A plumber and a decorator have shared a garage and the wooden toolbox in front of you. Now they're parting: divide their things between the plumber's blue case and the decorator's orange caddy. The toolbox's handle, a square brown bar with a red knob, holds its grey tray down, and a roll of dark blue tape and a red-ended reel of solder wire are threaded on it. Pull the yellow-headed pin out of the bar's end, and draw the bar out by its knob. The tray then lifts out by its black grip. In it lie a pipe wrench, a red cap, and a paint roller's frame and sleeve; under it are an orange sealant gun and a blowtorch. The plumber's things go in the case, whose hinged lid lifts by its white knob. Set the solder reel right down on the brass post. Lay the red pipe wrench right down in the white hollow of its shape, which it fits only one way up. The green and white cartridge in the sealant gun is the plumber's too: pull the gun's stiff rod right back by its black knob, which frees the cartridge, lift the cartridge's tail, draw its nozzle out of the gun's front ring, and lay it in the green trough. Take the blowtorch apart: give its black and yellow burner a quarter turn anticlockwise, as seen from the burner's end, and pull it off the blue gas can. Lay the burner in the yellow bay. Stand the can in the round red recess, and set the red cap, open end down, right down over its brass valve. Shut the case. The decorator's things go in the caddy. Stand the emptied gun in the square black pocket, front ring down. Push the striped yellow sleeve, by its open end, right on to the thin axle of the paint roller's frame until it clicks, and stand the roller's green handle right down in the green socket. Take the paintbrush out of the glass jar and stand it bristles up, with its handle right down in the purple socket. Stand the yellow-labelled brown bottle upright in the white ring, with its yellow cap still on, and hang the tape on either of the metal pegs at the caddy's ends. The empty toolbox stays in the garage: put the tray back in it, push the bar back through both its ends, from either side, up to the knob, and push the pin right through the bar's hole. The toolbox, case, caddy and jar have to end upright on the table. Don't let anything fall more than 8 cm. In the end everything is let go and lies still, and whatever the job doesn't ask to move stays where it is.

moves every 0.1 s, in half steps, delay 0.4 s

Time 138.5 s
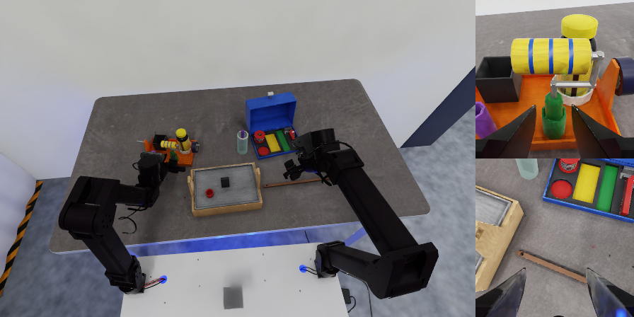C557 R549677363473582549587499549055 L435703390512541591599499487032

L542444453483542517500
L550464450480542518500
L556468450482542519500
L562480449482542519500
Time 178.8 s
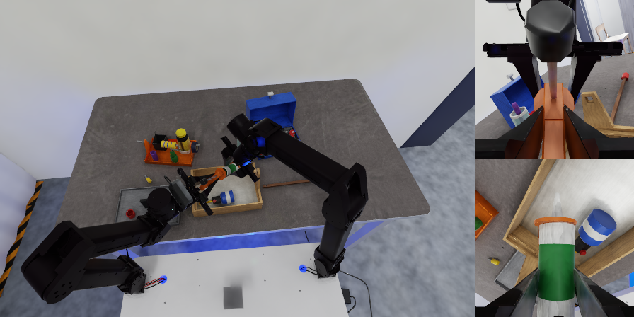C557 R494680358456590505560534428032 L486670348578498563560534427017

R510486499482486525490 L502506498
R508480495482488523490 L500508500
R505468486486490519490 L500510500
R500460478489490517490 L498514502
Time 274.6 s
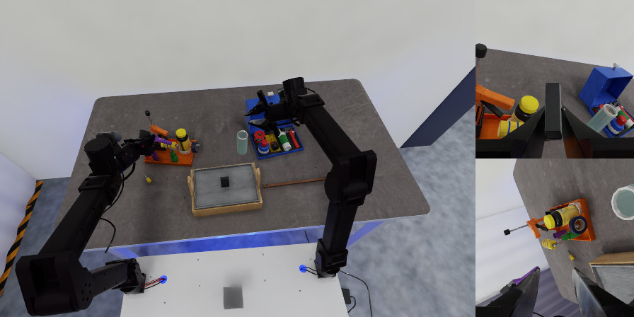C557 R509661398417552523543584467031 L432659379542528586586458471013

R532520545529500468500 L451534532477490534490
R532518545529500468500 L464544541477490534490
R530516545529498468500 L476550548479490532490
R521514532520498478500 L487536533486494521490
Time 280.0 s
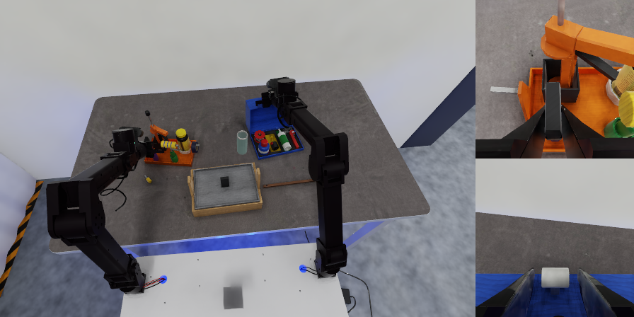C557 R535680451478547585597499525040 L415697398506567574600500492012

R500500500500500500480 L500508498
R500498500500500500479 L500508498
R500498500500500500479 L500508498
L500508498
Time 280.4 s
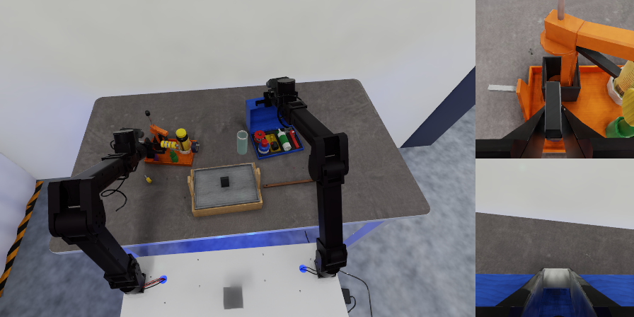C557 R535680451478547585597499525022 L415698398506567574600500492012

L500506498
L500506498
L500506498
L500504498
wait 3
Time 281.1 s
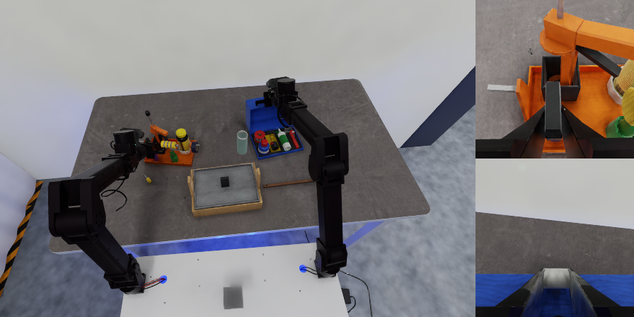C557 R535680451478548585597499525022 L415699398506566574600500492012

hold
R503496492 L500500498498500500516
R503492482 L500502498498500500516
R509488465496500500490 L500500500498500500513
R512484455 L500494504
R515486441494500500490 L497472488
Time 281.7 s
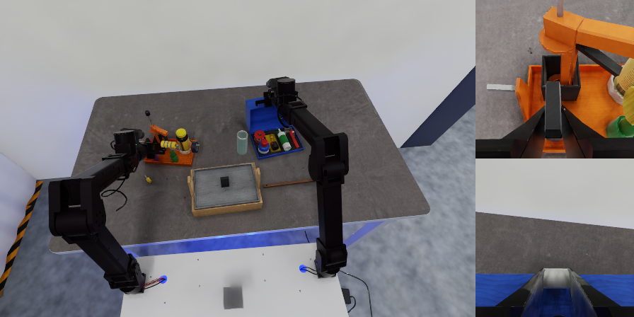C557 R535680451478548585597499525022 L415699398506567574600500492013

R518488431494500500490 L496448470
R518494427494500500490 L495434457
R518498429494500500490 L496438452
R512500455 L497462464
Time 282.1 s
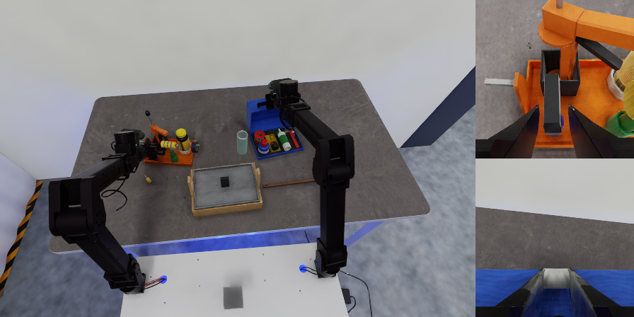C557 R537678444478549584597499525022 L415700396506568573600500492027

R512504453498500500490 L501486482
R515510439496500500490 L502500494
R518520429494500500490
R518524431496498500490
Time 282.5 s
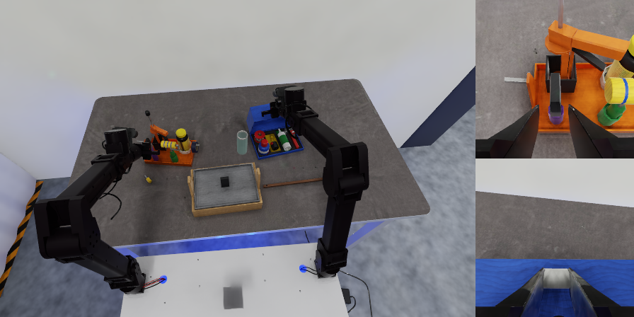C557 R540677432479553582597499525022 L414689390505567574600501492027

R518532433496498500490
R517536437494500500490
R517542441494500500490
R517548443496500500490
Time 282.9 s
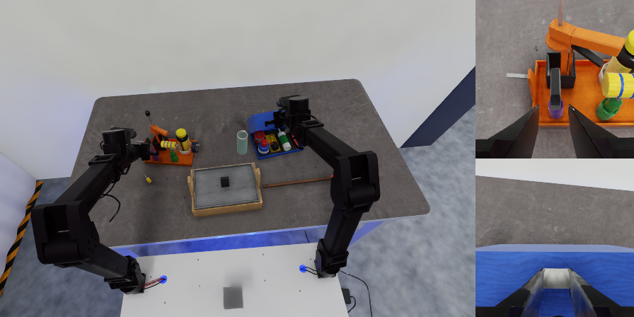C557 R543679422479556580597499525022 L414688388505568573600500492027

R514554449496500500490
R512552457496500500490
R508536473
R508534479496500500490
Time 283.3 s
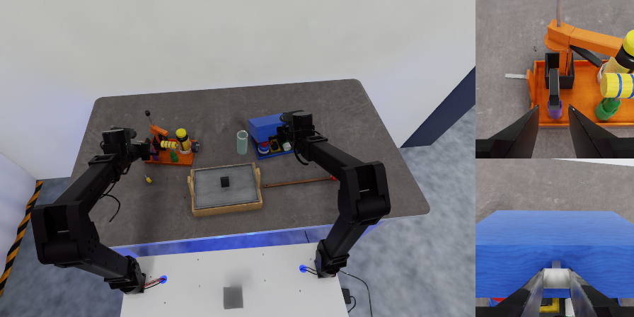C557 R546688408480560577597499525022 L414688388506568573600500492027

R506534480
R508538479496500500490
R505530484
R505526488496500500490
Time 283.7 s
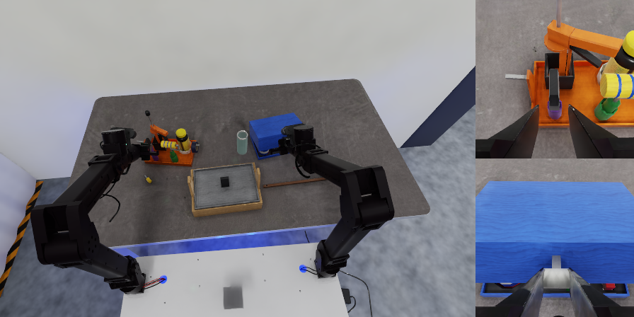C557 R548696401481562576597500525022 L414687388506568573600500492027

R505524488
R505526488
R505522490496500500490
R502516494
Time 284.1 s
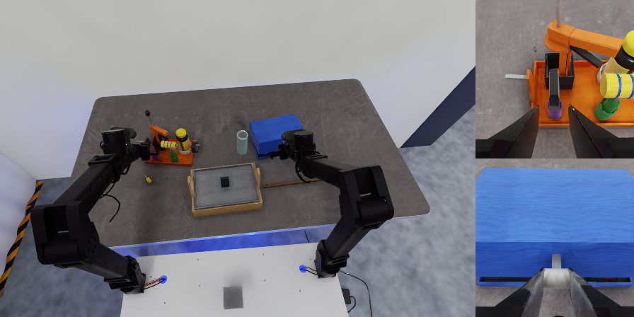C557 R549701399481562576597500525022 L414687388506568573600500492027

R502516494
R502518494
R502516494
R502510496500500500519
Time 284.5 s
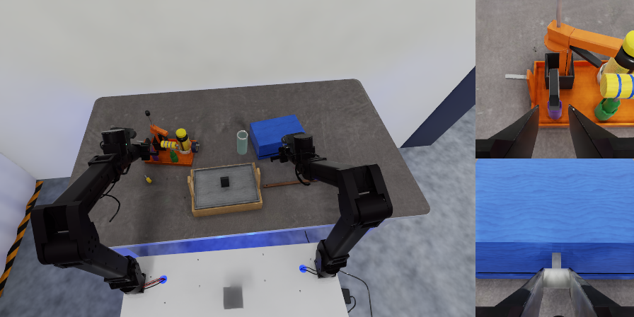C557 R549704398481564575597500525022 L414687388506568573600500492027

R502504498500500500519
R502504498500500500516
R502504496
R502504496
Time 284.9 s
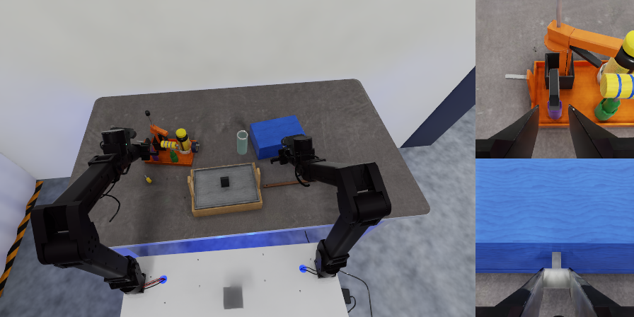C557 R549706397481565574597500525023 L414687388506568573600500492027

R502504496
R502504496
hold
hold
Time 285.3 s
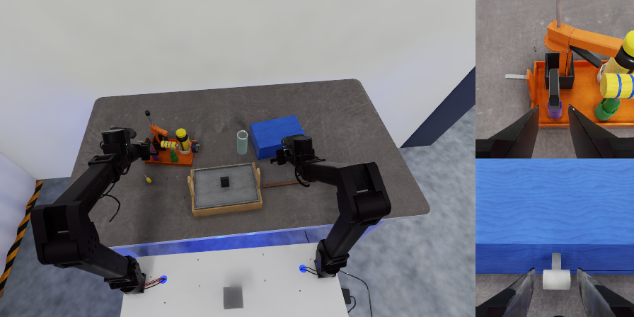C557 R549706397481564574597500525039 L414687388506568573600500492027

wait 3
R498500500500498500461
R498500500500498500461
R500500500500500500476
R500500500500500500479
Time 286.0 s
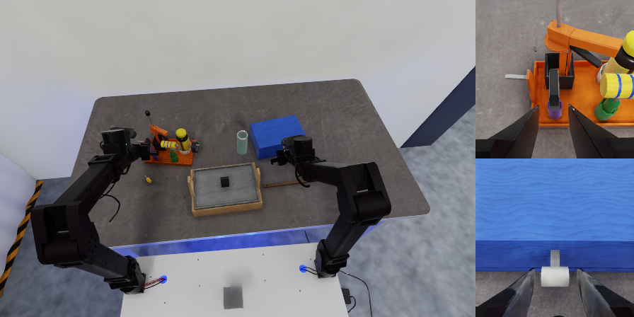C557 R549707397481565574597499525039 L414687388506568573600500492027

R500500500500500500479
R500500500500500500479
R500502500
R500504500
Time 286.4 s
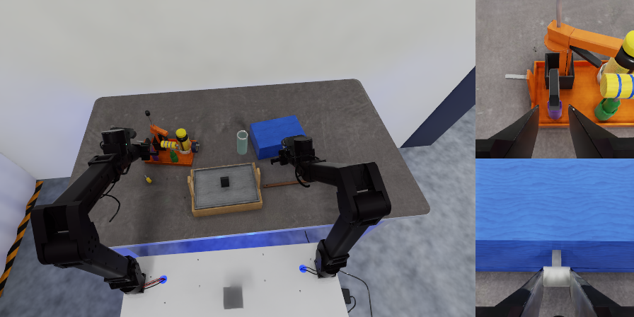C557 R549707397481565574597500526022 L414687388506568573600500492027

R500506500
R500508500
R500508502500500500519
R500504502500500500519
R500502502500500500516
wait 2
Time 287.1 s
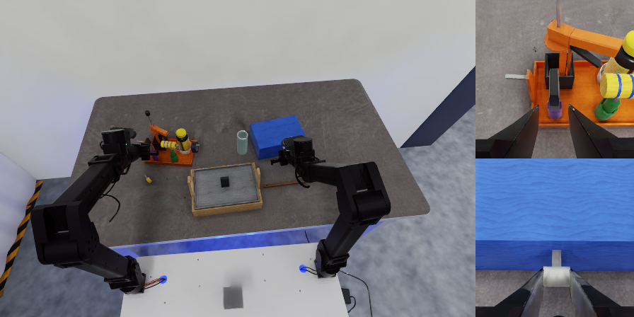C557 R549708397481565574597500526023 L414687388506568573600500492027

hold
hold
hold
hold
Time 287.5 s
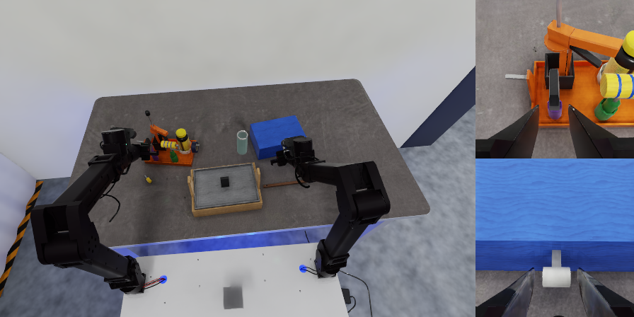C557 R549708397481564574597500526040 L414687388506568573600500492027

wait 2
R505476482 L501516484500484500500
R509454465 L504532470498468498500
R524448452498494498500 L503540462496458498500
R537462447492488495500 L499536464498456498500
R530482458492488495500 L496522476500466498500
R535502469491478491500 L496522476500466498500
R552516472489468487500 L499528468500460498500
R562516475487462483500 L501538458498454500500
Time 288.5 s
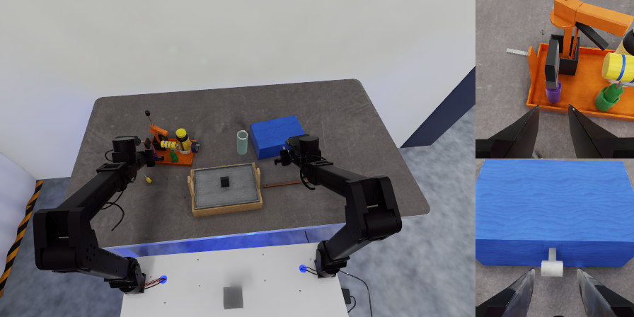C557 R553699392480564575596499527040 L416693382494569572600499508027

R556508479489458483500 L498538456498452500500
R550508478489456485500 L495540457498450500500
R546508478489456487500 L496546455496450498500
R542508479489456487500 L496550455496450500500
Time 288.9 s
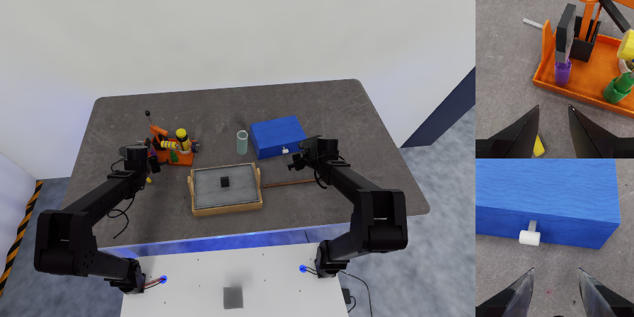C557 R563699386475569568592495539040 L416698377480570568596499529027

R538508479489456487500 L496550453496450500500
R536506481489456487500 L495532469498468502500
R532506481487456487500 L491510485502484502500
R530506480487456489500 L490498497502492502500
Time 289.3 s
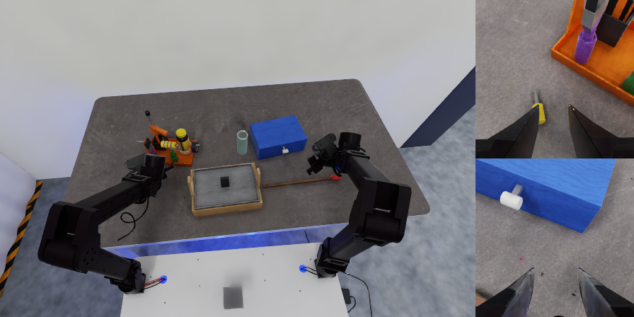C557 R574700384467576556579490560040 L417706369463572559584499555027

R528506478487456489500 L492498497
R526506476487458489500 L492500495
R526508476487458489500 L492500495
R526510474485460489500 L494500496
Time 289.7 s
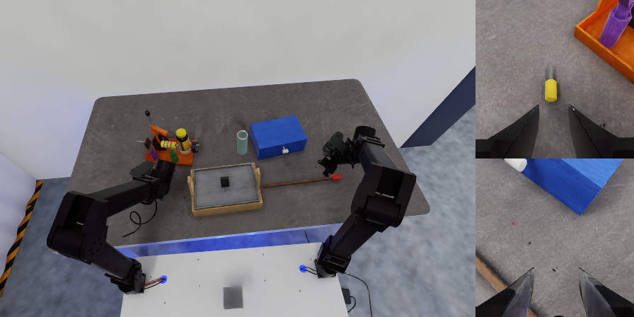C557 R582700383463582544563487576040 L418711365455573551574499567027

R526512474485460489500 L496502496
R522512472485460489500
R523514470485460489500
R521516468485462489500
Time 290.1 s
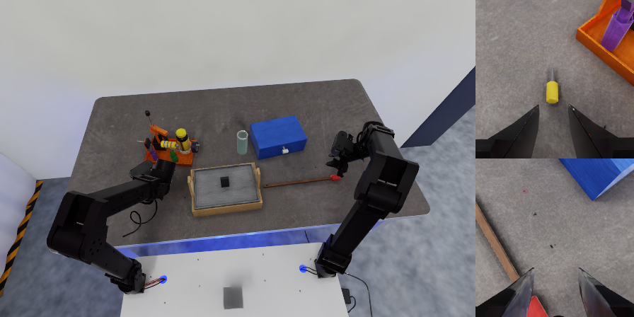C557 R589701382461587530541487591040 L417711365454573551573499568027

R519516467487466491500
R514512471489474493500
R510510475490480495500
R504508478490484497500
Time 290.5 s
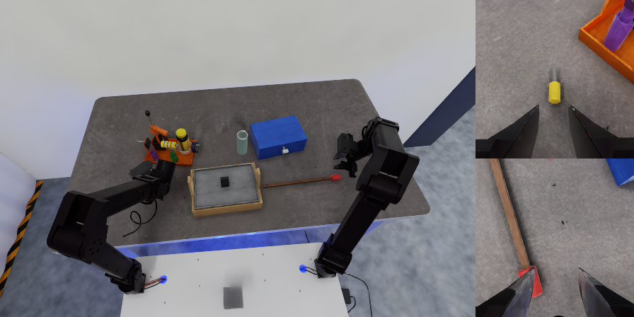C557 R596704379465593513514491599040 L417711365453572550573499569027

R504508478490486499500
R504508478490486499500
R504508478490486499500
R502506480492488499500
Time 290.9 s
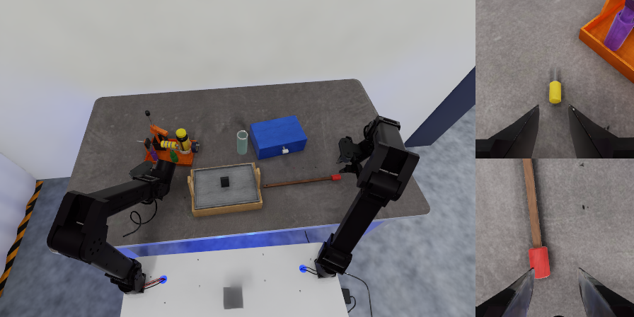C557 R600706376470595505497494600040 L417711364453572550572500569027

R497504482492492501500
R495502486494496503500
R491500485494498503500
R493500487494500503500
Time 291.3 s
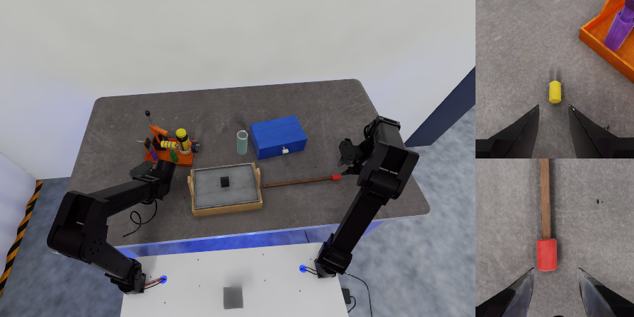C557 R602708375473596500489497599040 L417711364453572550573500569027

R491500487494500503500
R491500487494500503500
R493500491
R495500494
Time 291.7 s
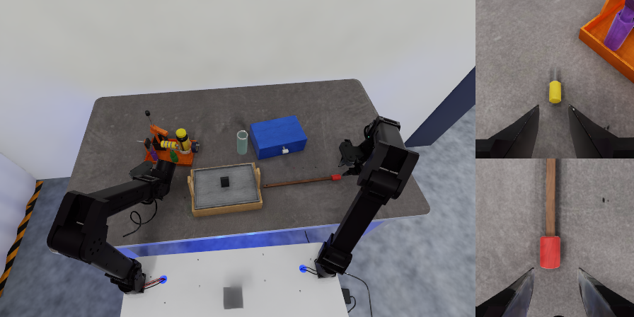C557 R602708374474596499486497599040 L417711364453572550573500569027

R496500498
hold
hold
hold
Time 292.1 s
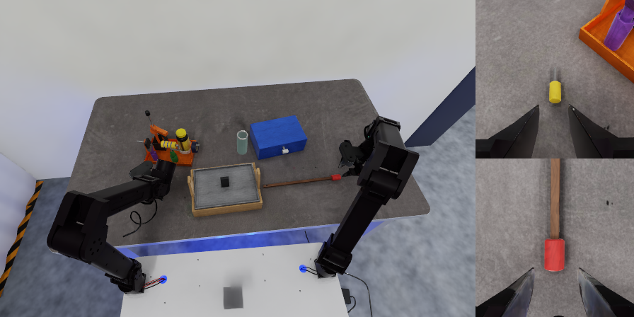C557 R602708373473596497486499599040 L417711364453572550573500569027

hold
R494516500 L491512509
R490530499 L485522517
R490534499 L484522521
R494528503 L490518521
R494524503 L493516517502504498500
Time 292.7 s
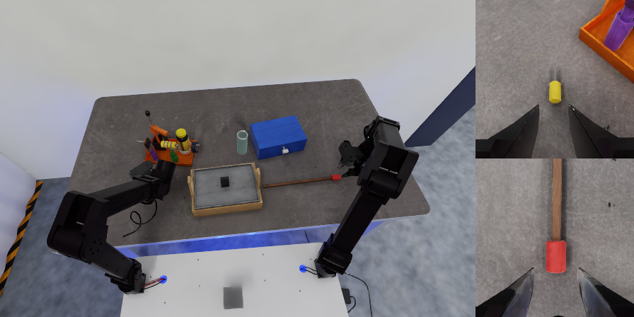C557 R601708373472596496486500599040 L417711364453572550573500569027

R494520501 L495514516
R494518501 L495510514
R496514502 L497508512
R496516502 L497510512
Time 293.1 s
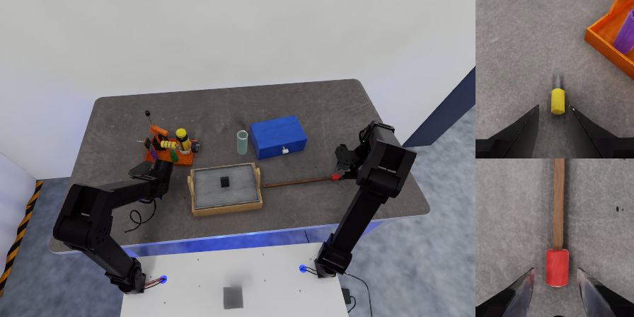C557 R599714372472596496485500599040 L413715367452572549572501570027

R496516500 L497510512
R496514500 L497508512
R496508502502502502461 L499504510502502498473
R498504502502502502461 L501502508502502498473
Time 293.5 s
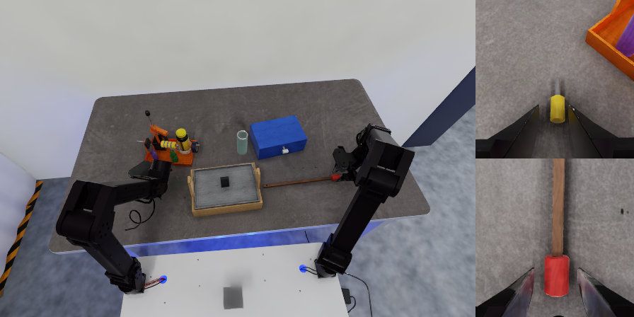C557 R599717372473596496485500599040 L412717369452572550572501569027

R498502502500502502475 L503500506502502498486
R498502500500502500480 L502500504500502498488
R498502500500502500480 L502500504500502498488
R498502500500500500480 L502500504500502498488
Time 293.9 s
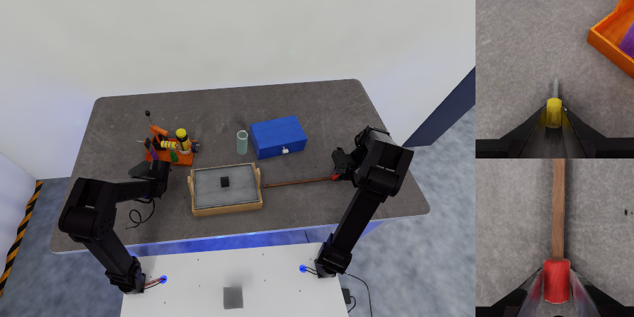C557 R598718372473596496486500599024 L411719370452572550572501569014

L504498502
L504500502
hold
hold
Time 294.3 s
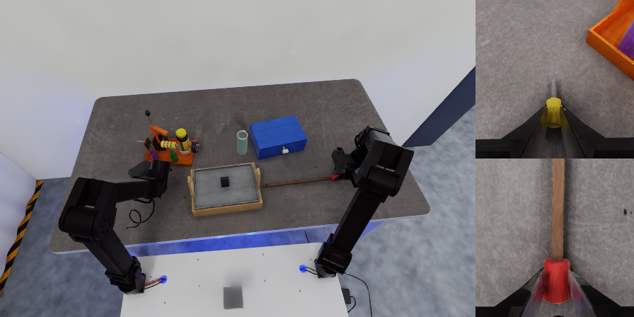C557 R598718372472596496486500599022 L411719370452572550572500569013

hold
hold
hold
R500482500 L504470498500498496490
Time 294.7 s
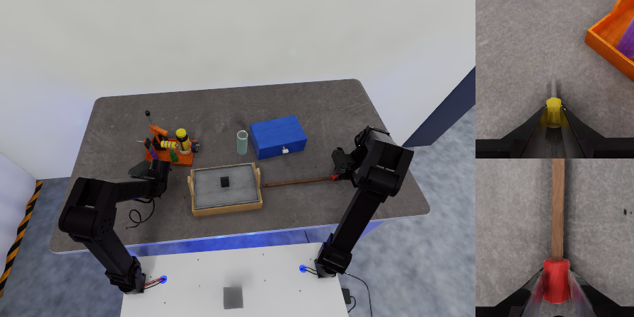C557 R598718372472596496486500599022 L411719370452572551573500569013

R500462500 L508438497499496494490
R500438498 L519434492493488483490
R502422498 L530456480486482473490
R502416496500500502490 L537472469483480466490
R501416492 L539472469483478464490
R499418492500498504490 L538466473485476465490
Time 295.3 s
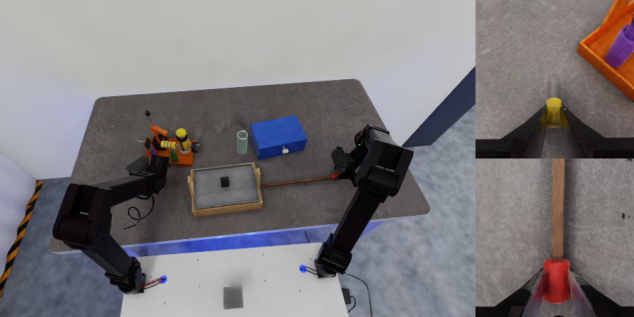C557 R597716372472596496486500599022 L413711371455574551572496569013

R499420490 L538464473483476464490
R493436489 L539462471483476464490
R489450489 L539462471483476464490
R491470493 L538462473483476466490
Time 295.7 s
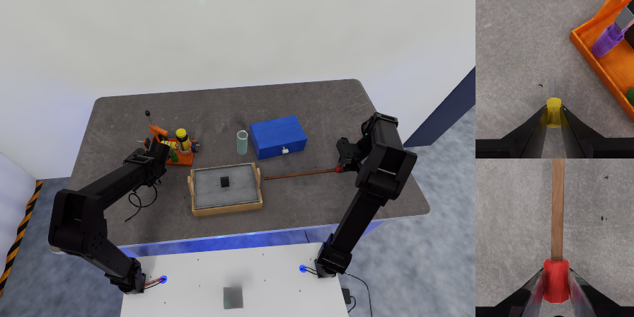C557 R598704373472596496486500599022 L419705369465584541564489576013

R496482496 L536460473483476466490
R502486498 L536462473483478466490
R502488498 L536462473483478466490
R502488498 L536462475483476466490
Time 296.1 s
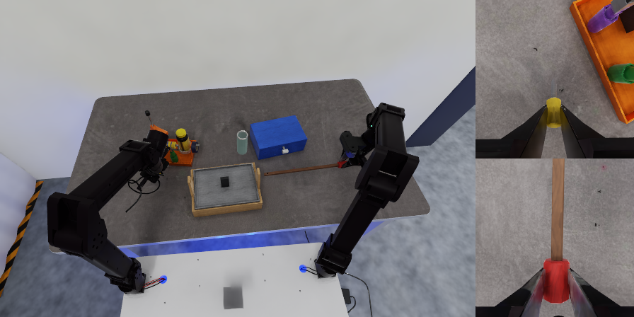C557 R596693372471595495484500599022 L428697365484595528547482586013

R502488498 L534462475483476464490
R502490498 L534464475483478464490
R502494498 L536466475483478466490
R502498498 L536466477483478466490
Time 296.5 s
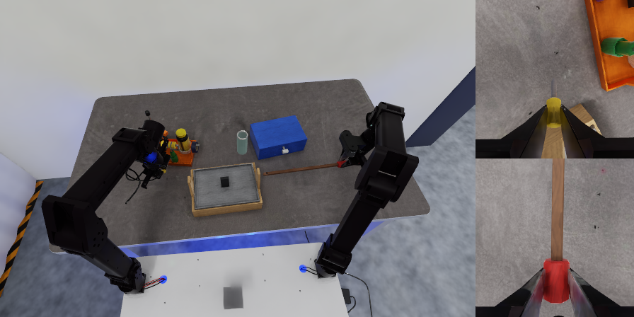C557 R596693372471595495484500599022 L436688362504598520531480593013

L536468477483476466490
L534470477483476466490
L532474479483478466490
L519482486488486479490
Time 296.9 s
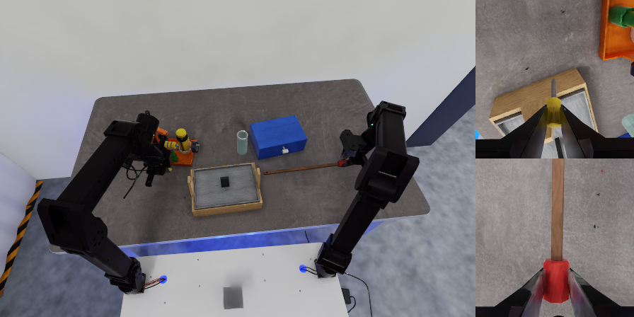C557 R596691372471595496484500599022 L444681359525596513515483597013

L517488485490486481490
L517490485490486481490
L517490487490486481490
L513492491493490487490
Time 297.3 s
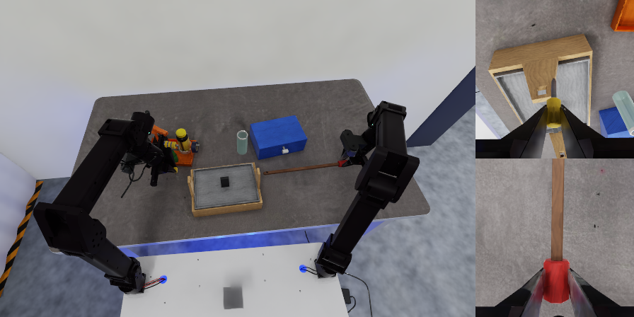C557 R596691372471596496485500599022 L451676356543590509499490600013

L507502493495492492490
L505510492495494494490
L504514494495494494490
L504514494497494494490
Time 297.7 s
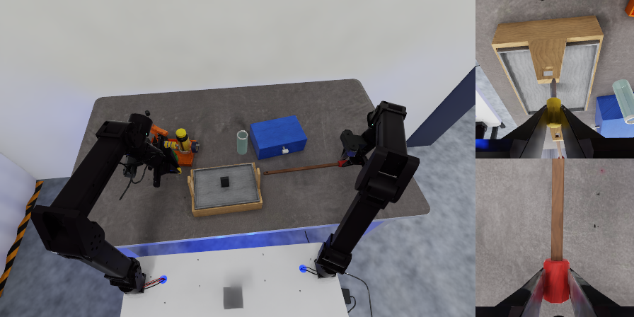C557 R596691372471596496485500599022 L454674354553584508491496600013

L502508496496496496490
L498504498
L496502498
L496502498
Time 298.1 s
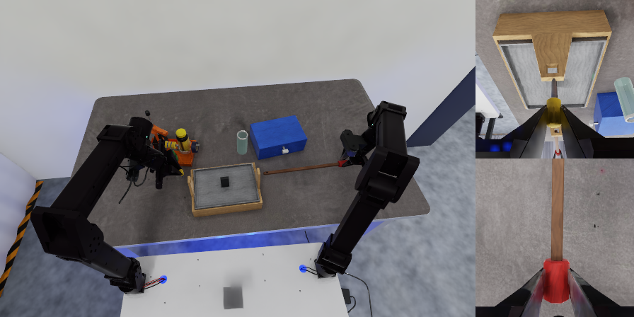C557 R596691372471596496485500599022 L456676353557582508488498599013

L498502496
L498502496
L498502498
hold
